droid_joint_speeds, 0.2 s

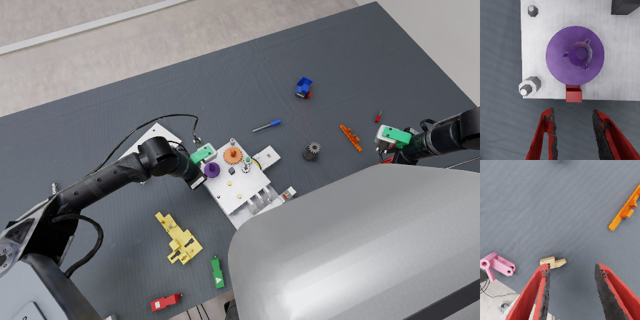R joints 35 81 -27 -15 -73 19, 235 -390 178, 24 9 -97, 61 -79 8, 31. L joints -29 149 -70 16 72 -4, 428 100 102, 7 -25 -97, -97 -24 -1, 26. Camera 169 76 773, 34 -15 -93, -40 -91 0

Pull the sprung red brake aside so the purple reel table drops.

[0.00, 0.00, 0.00, 0.00, 0.01, -0.01, 0.67, 0.13, 0.06, -0.09, 0.12, -0.03, 0.03, 0.74]
